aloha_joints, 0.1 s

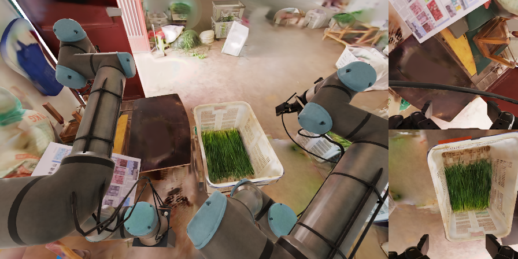R joints 45 -127 110 -95 -70 -42, 373 -335 1097, 47 0 -88, -1 100 -1, 88. L joints 96 -97 87 -105 -83 38, 520 495 1137, 41 16 -90, 43 84 34, 88. Camera -128 60 1582, 64 2 -77, 2 -100 -1
[1.675, -1.686, 1.512, -1.833, -1.454, 0.655, 1.00, 0.777, -2.210, 1.928, -1.652, -1.228, -0.731, 1.00]

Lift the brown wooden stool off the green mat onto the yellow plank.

[1.858, -1.446, 1.317, -1.844, -1.477, 1.066, 1.00, 0.777, -2.210, 1.928, -1.652, -1.228, -0.731, 1.00]
